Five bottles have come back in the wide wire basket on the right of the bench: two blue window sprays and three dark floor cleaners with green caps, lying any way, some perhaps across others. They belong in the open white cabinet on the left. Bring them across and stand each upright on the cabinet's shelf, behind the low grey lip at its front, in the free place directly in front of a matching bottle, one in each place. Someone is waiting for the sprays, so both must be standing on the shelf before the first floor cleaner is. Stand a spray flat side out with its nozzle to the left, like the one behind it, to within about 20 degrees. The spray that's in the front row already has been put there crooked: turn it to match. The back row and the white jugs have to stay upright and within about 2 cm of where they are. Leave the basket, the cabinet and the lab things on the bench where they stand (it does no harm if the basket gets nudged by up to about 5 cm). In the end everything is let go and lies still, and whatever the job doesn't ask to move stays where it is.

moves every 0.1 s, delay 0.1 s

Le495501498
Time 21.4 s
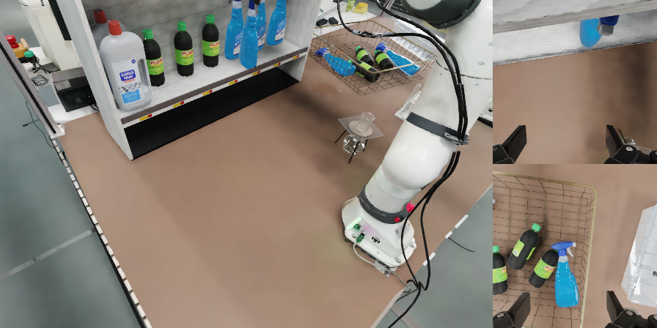C549 R722590651503600499581498558088e788529553 L521576475503600500584497555088e587527380

Le490501495
Le486502493
Le483503492
Le480504490
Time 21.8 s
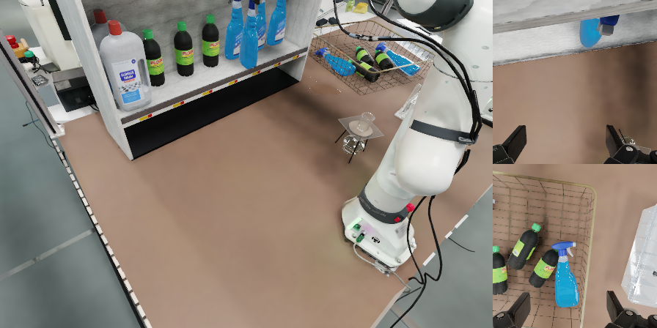C549 R722590651503600499581498558088e788529553 L521576475504600501584497555088e584527378

Le475505487
L497500498e468508484
L493499496e462512482
L490498494e460515481
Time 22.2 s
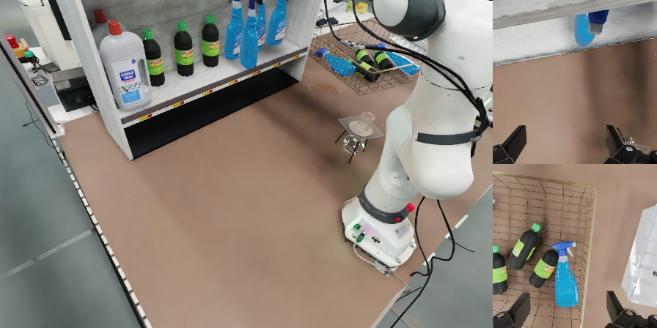C549 R722590651503600499581498558088e788529553 L524577477505600500585496552088e575530374

L487495491501496501500e460517481
L489490491502497501500e459520481
L493489494502498501500e459523484
L495491496502498501500e459526488
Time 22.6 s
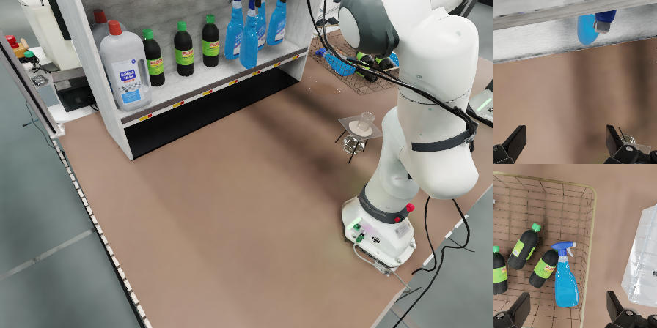C549 R722590651503600499581498558088e788529553 L522578476504600498584497554088e563536371

L494493497503498501500e460530491
L493493496e461532495
L494494497e463534500
L496496498e466537507
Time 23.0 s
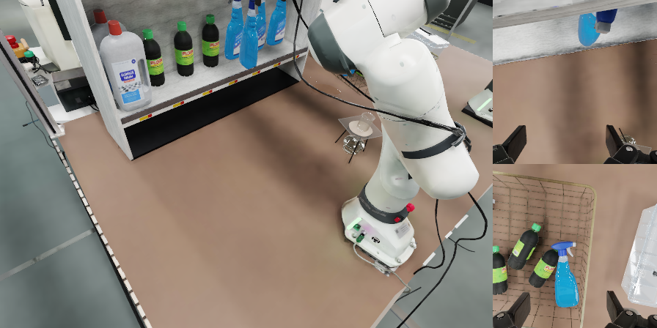C549 R722590651503600499581498558088e788529553 L522577475504600500584497554088e553543369

L496497500e468539512
L494498498e470540514
L494498498e474540517
L495500498e481533517
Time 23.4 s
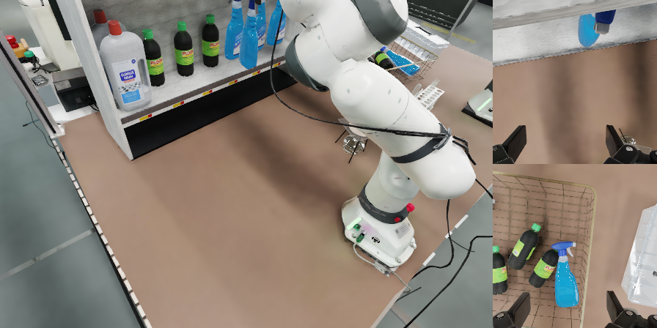C549 R722590651503600499581498558088e788529553 L522576475503600500584497554088e544554372

L496501499
L495501498
L496500498
L498502499
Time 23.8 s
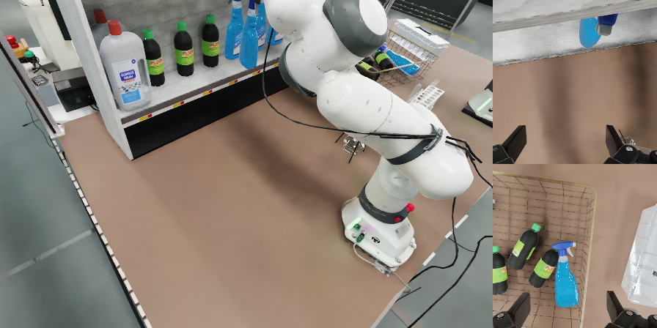C549 R722590651503600499581498558088e788529553 L521576475503600501584497555088e541559375

L500503501
hold
L499498499
hold
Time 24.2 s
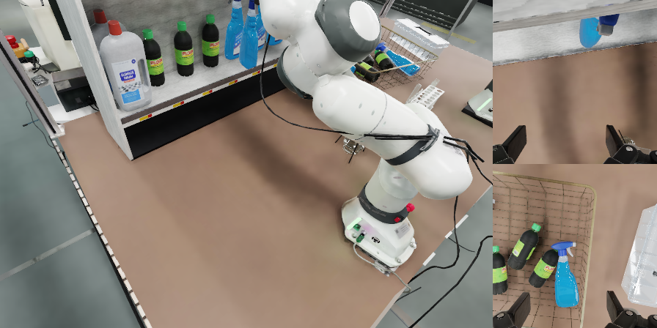C549 R722590651503600499581498558088e788529553 L521576475503600501583497555088e540561375

hold
hold
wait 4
R501506497 L501505503502498503489
R502511494502500500500 L503510506504496506489
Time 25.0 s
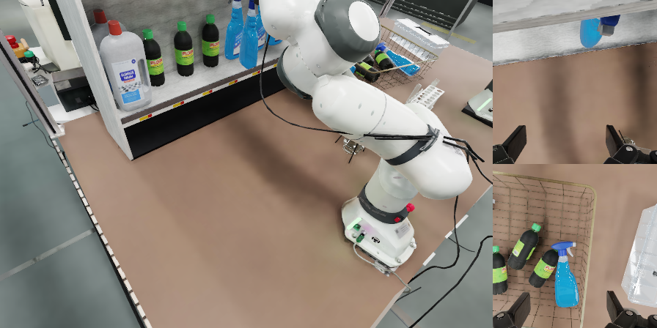C549 R722590651503600499581498558088e788529552 L521576475503600501583497556087e539562375

R503521488504500500500 L506519511508494510492
R503525484505499500500 L507523512510491512500
R504529483504499500500 L508526513511491514500
R504528485504500500500 L508526513511491514500
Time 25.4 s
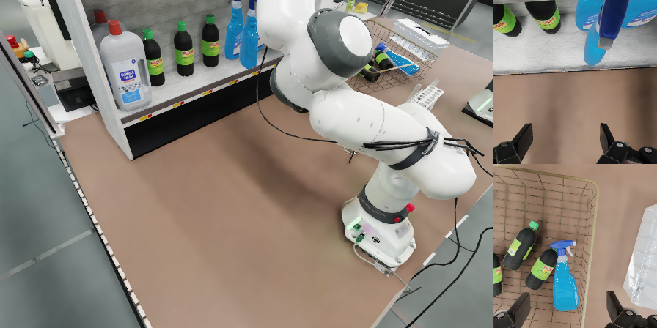C549 R723600645503600504581495559088e793526546 L523585481485598513576503565077e535566367

R505527485505500499500 L508525514511490514500
R504527484505499499500 L507526513511490514500
R504527484505499500500 L508525514511491514500
R505528485505500500500 L508525514511491514500
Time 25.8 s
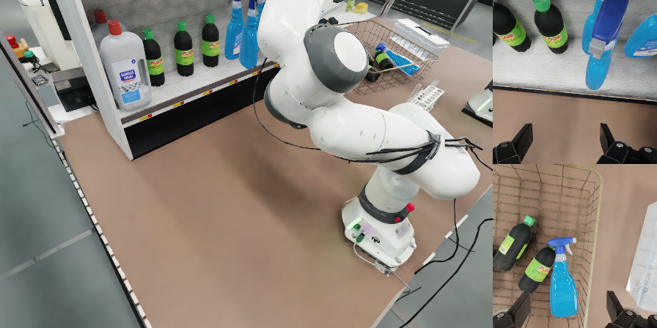C549 R725610640504599509580491559088e797524541 L526593486465591522565507575077e533569360

R505527485505500500500 L507525513511491513500
R504527484504500500500 L507525513510491513500
R504526485504499500500 L507524513510490514500
R504527485505499500500 L507524514510490514500
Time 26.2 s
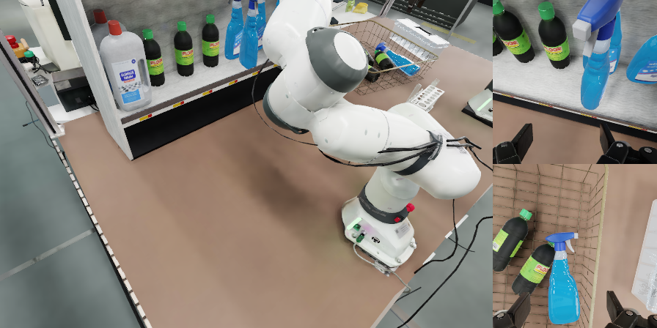C549 R727623633504599515580487559088e800522536 L529604492442576529551506586077e534569361

R503527484505500500500 L508523516510490513500
R504527484505500500500 L507522516510490512500
R504526485505500500500 L506517517508489511500
R504526485505499500500 L507513518506487510500
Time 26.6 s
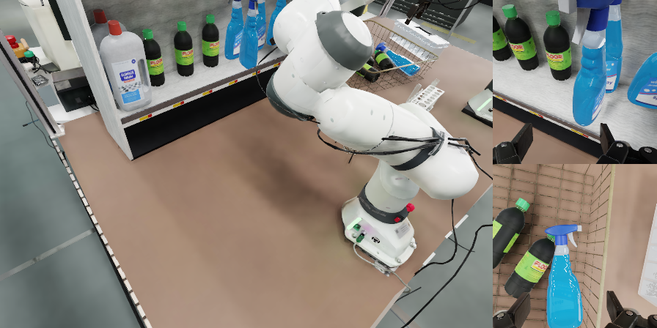C549 R728634627504597522580483558088e802522534 L532613499426560529537501593077e537565371

R504527485504499500500 L507506522504485508500
R504527485504500500500 L507502525502484507500
R504526487505500500500 L506497527501482504500
R504526488505499500500 L505494527500481502500
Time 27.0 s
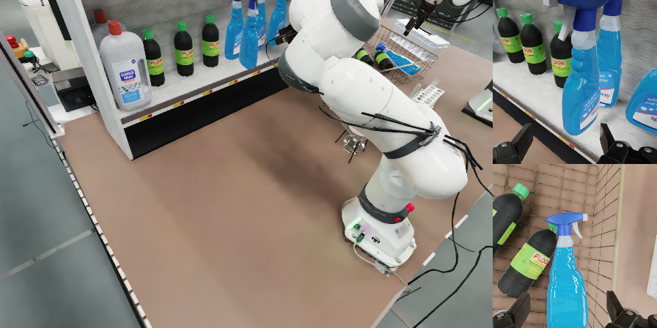C549 R730644621505596527579480558088e802522533 L534613507416551516518499598077e545562388

R503526492504499500500 L504491526499482500500
R503526495 L504491525499483500500
R501524500502500500500 L499492521499485500500
R501523502 L494494519499486499500
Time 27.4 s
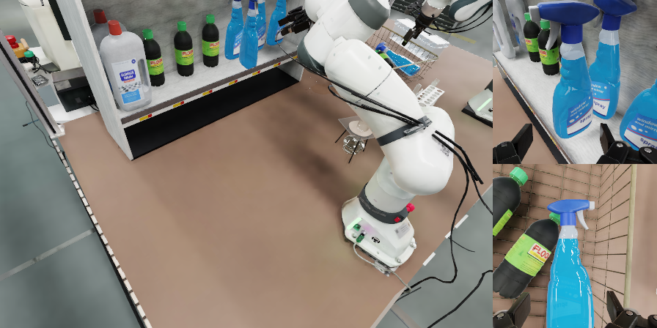C549 R732656617505595531579478558088e799522536 L536609518414550492491499600077e559565411

R500520504 L488496512499491499500
R500517504 L484497506499494499500
R500514506 L482499500
R500512506 L484499499
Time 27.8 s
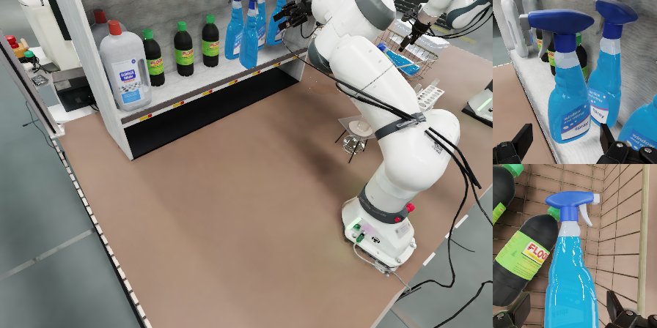C549 R732664619505595531579477558088e795524541 L531607521415550483481500598077e566569418

R500510505 L489500500
R500507504 L491500499
R500506503 L492500498
R500506503 L492500498
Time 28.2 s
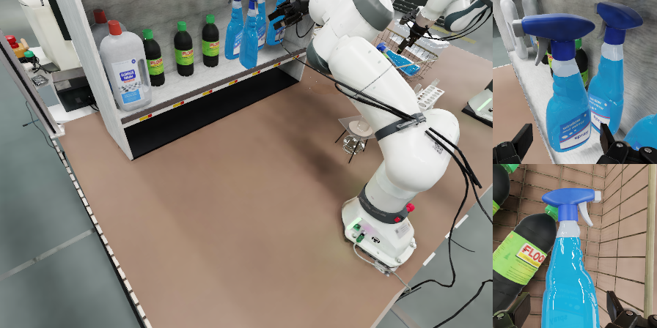C549 R732667620505595531579477558088e793525544 L528607521415550483481500598077e565569418

R499506503 L492500499
R499506504 L492500499
R500505503 L493500499
R500503502 L495500499
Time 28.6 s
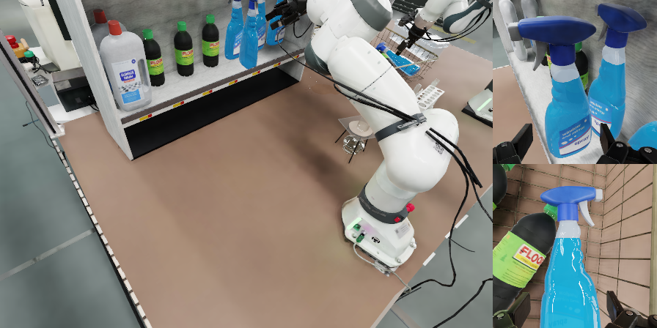C549 R732669621505595531579477558088e791526546 L525607521415550483481500598077e563569417

L498500500
hold
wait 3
R500504502497501498500 L492500498500499501500
R500508503494501496500 L485501496
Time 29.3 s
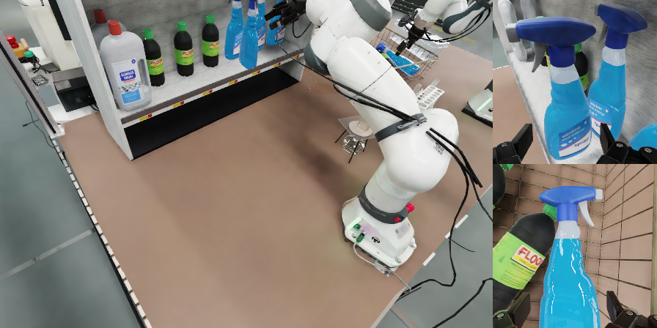C549 R732670621505595531579477557088e790527547 L524607520415550483481500598077e562569416

R499514505492501496500 L475503495500498500500
R498517505493501497500 L470503495
R502519505496500499500 L470502495500498500500
R501518504 L474502495
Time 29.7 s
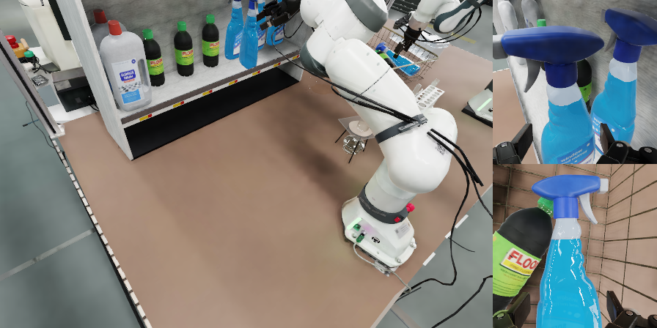C549 R733676623510597522578478558088e786530552 L512608518415550481478500598077e560569414

R501517503 L483501497
R502517504 L488500498
R501513504 L494500499500500499460
R500508503 L499500500500500500460
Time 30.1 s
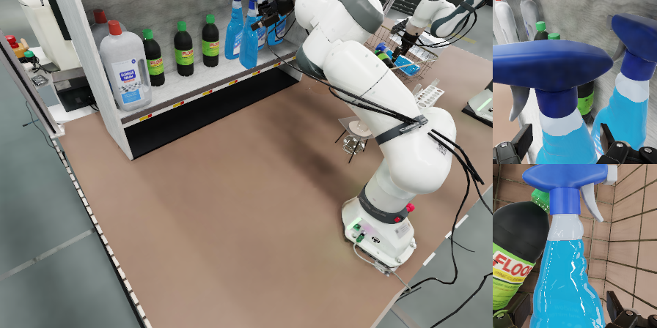C549 R733682624509597522578479559088e783532556 L506608516415550480477500597075e558570412

R500503502 L501501501500500500460
R500501501 L501501500500500500460
R500501500500500500460 L500501499500500500460
R499501500500500500460 L500501499500500500460
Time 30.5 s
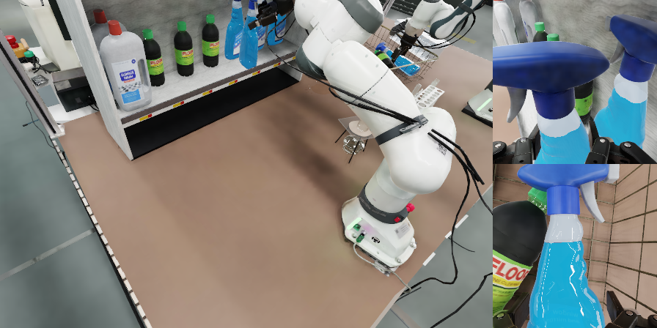C549 R733684625509597522578479559087e782533557 L506608517415550481478500598052e557570412

R500501500500500500460 L500498499500501500460
R501501501500500499460 L500495500500502500490
R501492501500500499460 L500495501500510500490
R501483500500500500460 L500495502500517500490
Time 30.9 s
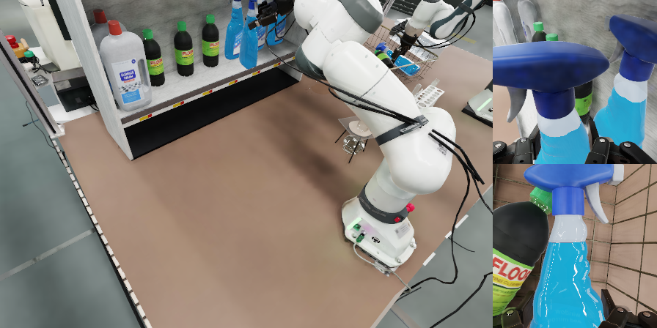C549 R733683625510597522578479559077e783533556 L507608517415550483481501598052e556569410

R501469500 L500495500501521500490
R501461499 L498494498500520500490
R500460498 L500494502501520501490
R499463498 L501494503501519502490
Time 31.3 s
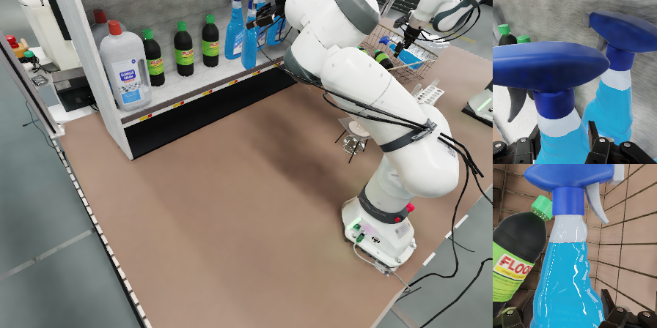C549 R733672625509597523578479558077e788529551 L507608518414551507508501600052e547564395

R499464498 L501495502501520502490
R499463497 L500494501500520501490
R495466494499497502490 L500494501501520501490
R491469491498495504490 L500494502501520501490
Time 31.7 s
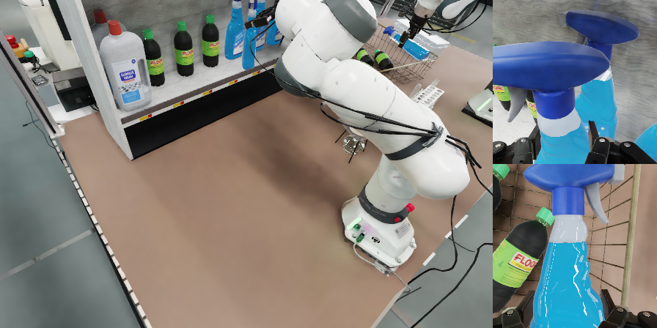C549 R732657625508597523578479559077e795524542 L507607519421551534539500592052e540564379

R487475486497493507490 L501495503501520501490
R485478482497491508490 L501495502501520500490
R480482479496489510490 L500494502501520501490
R477484478496488512490 L501495502501520501490
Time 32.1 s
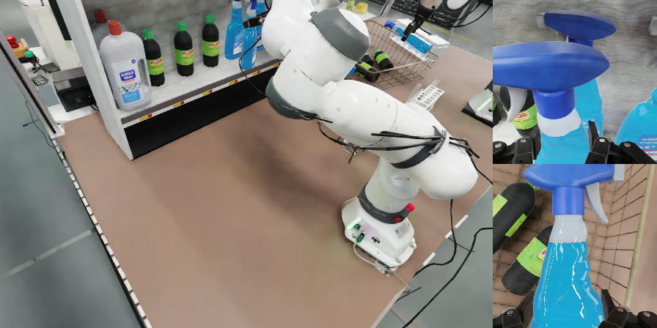C549 R727649619498598520573488568077e799522535 L508607519432551553561500579052e535567367

R476485477496487513490 L501495502501519501490
R477484477496487513490 L502494503501520500490
R476484476495487512490 L501494503501520500490
R475484477496487512490 L500495503501520500490
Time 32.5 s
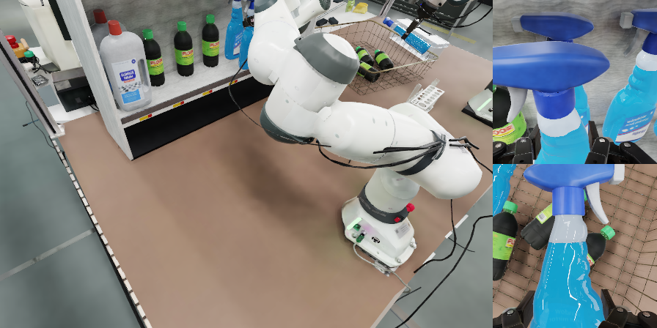C549 R716643609476597510557505582077e804521530 L509607520452551572583500555052e531575357

R475484477496487513490 L500497503500517501490
R476483476496487513490 L502498503500516500490
R476483477495486513490 L502499503500509500490
R475484477495486513490 L501502502501503499490
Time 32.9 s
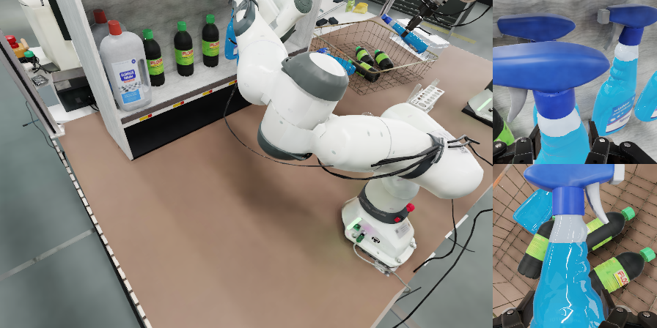C549 R708639601462592500541517589077e807521529 L509607520467551580592500538052e529580353

R474483478495487513490 L501502502500500501517
R475483478496487513490 L501502502500500500517
R475482476496487513490 L501503501500500500517
R474482477496487513490 L500501501500500500510
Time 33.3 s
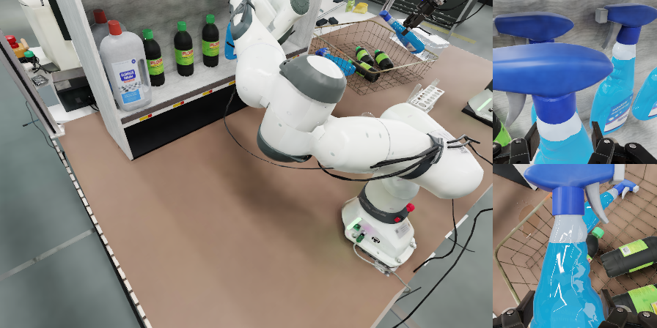C549 R697633590447583484517529594077e807521530 L509608520468550580593500537069e529581352

R474483477495487513490 L502499494
R474483478495487513490 L505499488
R474483479496487513490 L510499475
R474481478496487513490 L511499468
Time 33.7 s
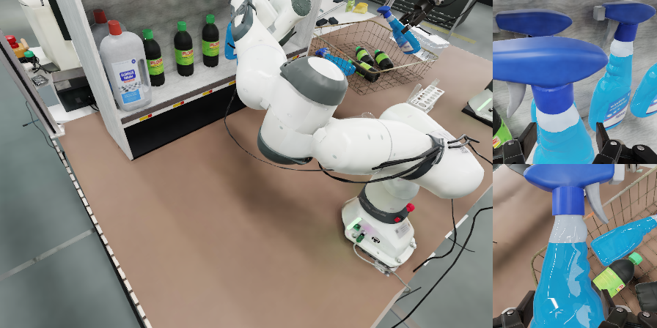C549 R688628581439572468493535593077e804521532 L511608516468550580593500537069e530581348

R474481477495487513490 L513499465
R475482478495488513490 L513499466
R475482479495488513490 L515499470
R474482477495487513490 L516499472
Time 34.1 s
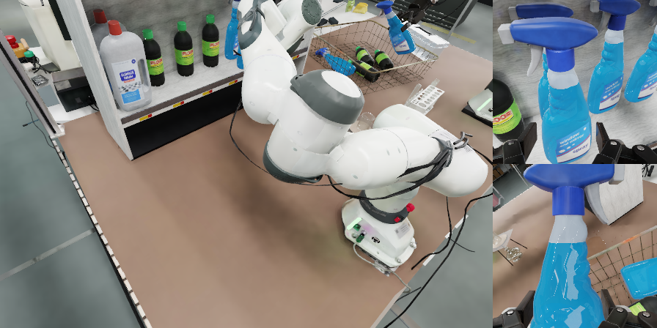C549 R679623572435561454473538589077e800522535 L516608504468550580593500537069e532579337

R474481478495487513490 L520497482500501500512
R474481479496487514490 L524495490500502500512
R475480477495487514490 L528493500500503500508
R475480477495487513490 L530493504500504500500
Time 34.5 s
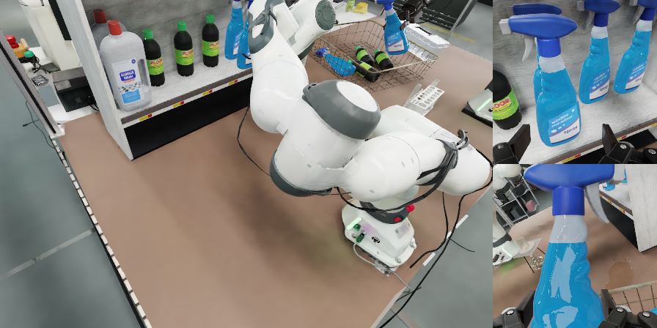C549 R669617561437545436447536577077e789525539 L526606498471550582594500534081e535578330

R474480478495487513490 L532493506500504500500
R473479477495487513490 L532492507499503500500
R483484485496492509490 L521495504
R483485486496492509490 L521494504499502500500
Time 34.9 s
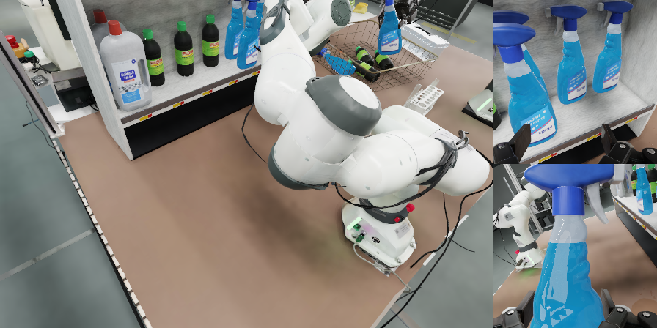C549 R661613553443533425431531566077e780528542 L538603500475550583596500529080e534577332

R481480481496489512490 L526494505500504500500
R482482483496491509490 L522495504500503500500
R481488487497492508490 L522494505500502500500
R483481483495490511490 L526493505500503500500
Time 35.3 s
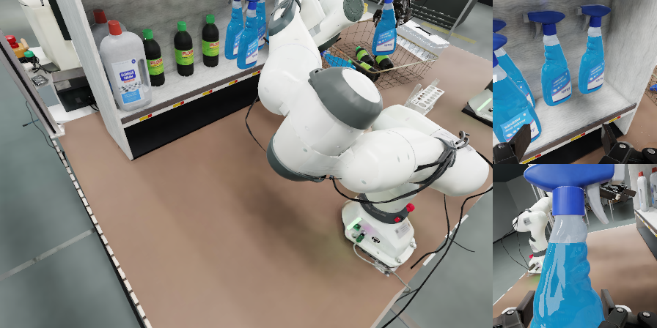C549 R654610547450524417420525555077e772533545 L547601502478550584597500526080e534575335

R483480483495490510490 L526494505500503500500
R481487487496492509490 L525494506499502500500
R485483486496491510490 L528492506500503500500
R483479483495490510490 L531492506500504500500
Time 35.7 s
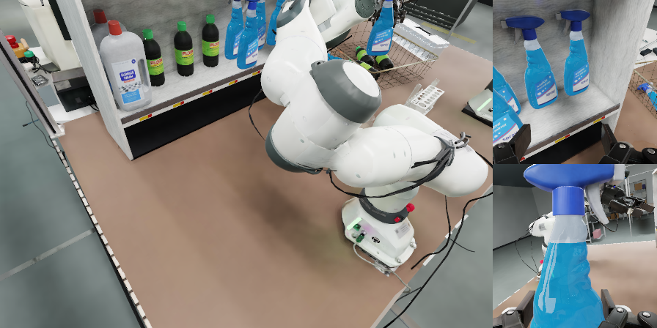C549 R648606540459514410411517543077e765539547 L558598504482550585598500521080e534573338

R482485486497492508490 L531493507499503500500
R486485488496493508490 L531493507499504499500
R489483490496493508490 L532491507500504500500
R489485491497494507490 L532492507500503500500
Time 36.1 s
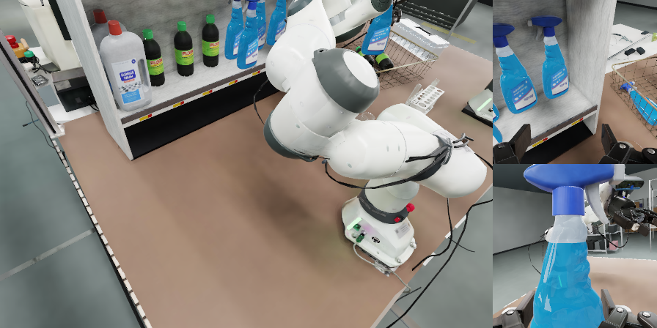C549 R642602534469507405405509531077e758545550 L571595507487550586599500515080e533571344

R489487491497495506490 L532492507500503500500
R491486491497495506490 L533492507499503500500
R493487494497496505490 L532492507499503500500
R495489497498497504490 L532491508500504500500
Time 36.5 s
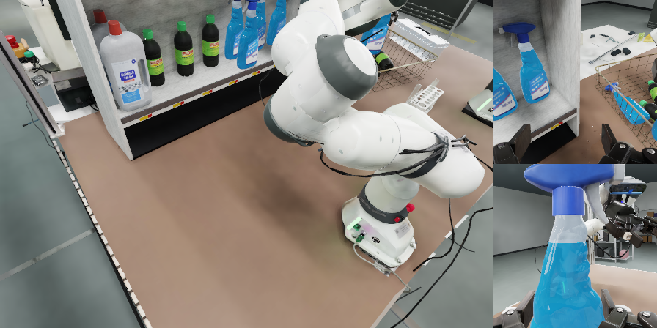C549 R638600530477503403403502523077e753551551 L587591510492550586600500509080e534568352

R496489497498498503490 L532491507500504500500
R497489498498499502490 L531492507500504500500
R498491499 L532491507499503500500
R500491500 L532492507499503500500
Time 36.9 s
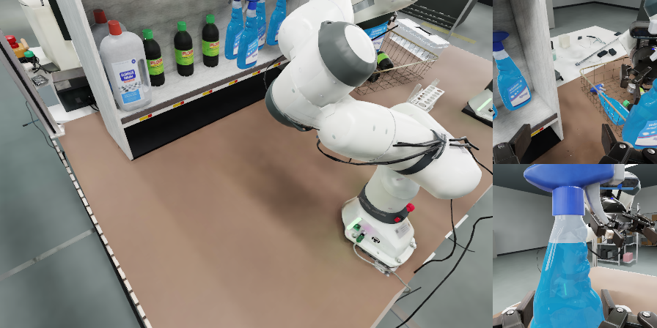C549 R637599530479502402402501521077e751553552 L599588512497550587600500503080e535566359

R500491500 L533492508500503500500
R500491499 L533492508500504500500
R500494500 L530493507500504500500
R500497500 L530491508500503500500
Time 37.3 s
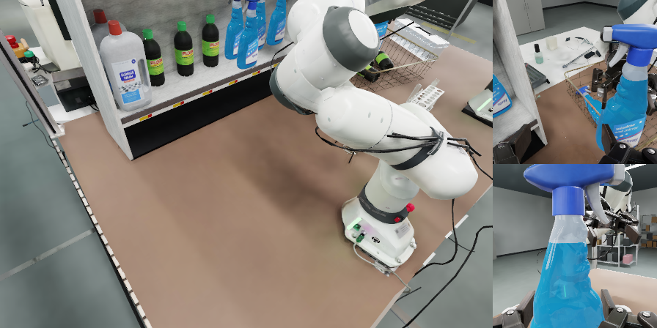C549 R637598530479501402402501521077e752553552 L613585515502550587600500498080e537563367

L532491508500503500500
L526493506499503500500
L523494505
L518495505500502500500
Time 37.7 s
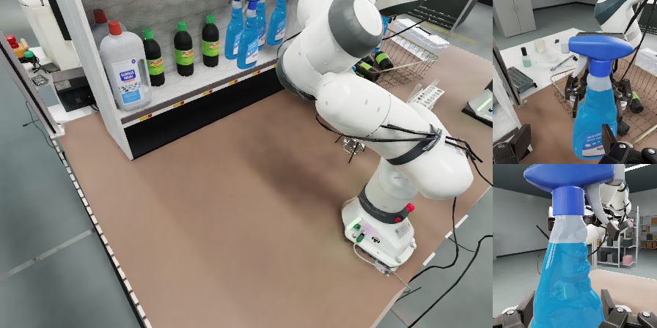C549 R637597530478500402402500522077e752553552 L625581518506550586600500493080e541560376

L518496504
L516496504500502500500
L512497504
L511497503500502500500
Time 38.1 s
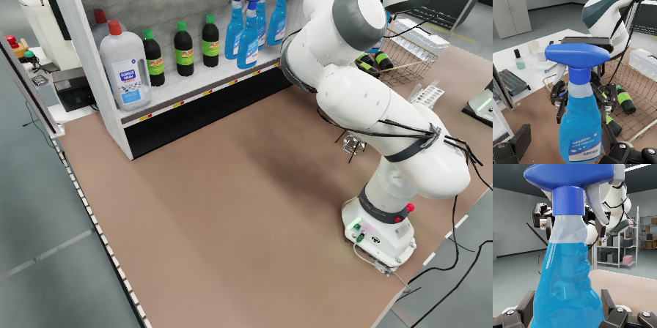C549 R637597530478500402402500522077e752553552 L632579519509550586600500490080e543559380

L509498503
L506499502
L505499502
L506499502499501500500
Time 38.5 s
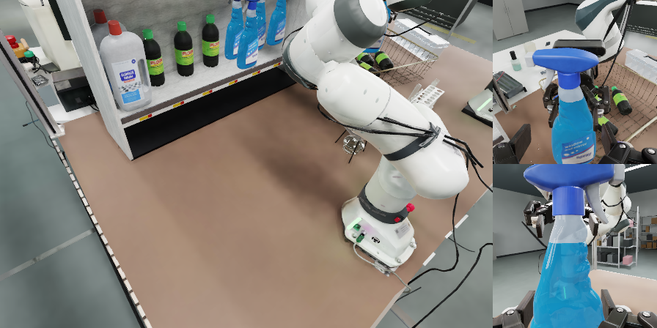C549 R637597530478500402402500522077e752553552 L635579520510550586599500489080e544558382

L508498502
L508499502
L505500502
L502500501
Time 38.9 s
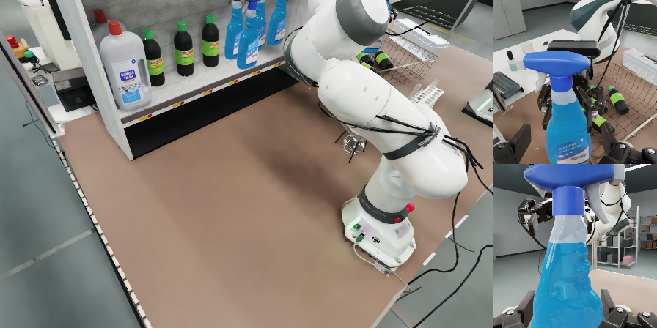C549 R637597530478500402402500522077e752553552 L638578520510550586599500488080e545558383

hold
hold
hold
L500503504499499500500
L500505509499498499500
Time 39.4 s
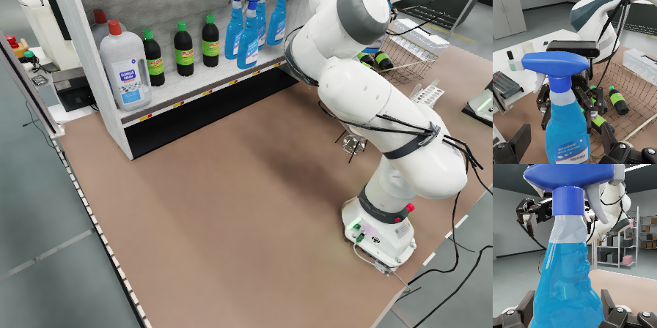C549 R637597530478500402402500522077e752553552 L637578520510550586599500488080e545557384

L501510518498495499500
L502513523497493499500
L503513525498495499500
L503511524499497499500
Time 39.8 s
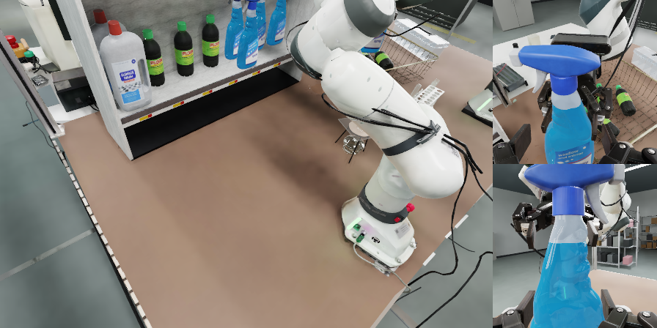C549 R637597530478500402402500522077e752553552 L637583527505553584600498495080e549556389

L499513522
L500512521
L503508516
L502505512
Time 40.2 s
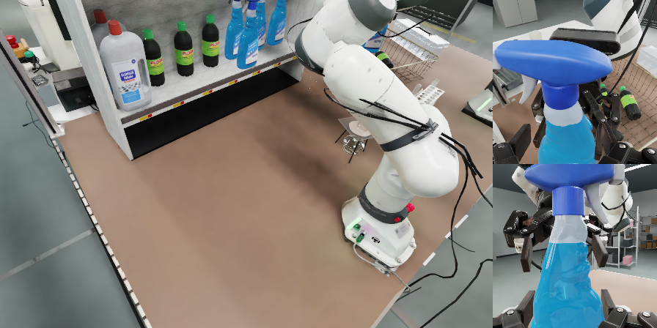C549 R637597530478500402402500522077e752553552 L637588535503554584600498498080e552557396

L501502505501501500460
L500500502501500500460
L500500501500500500460
L500500501500500500460
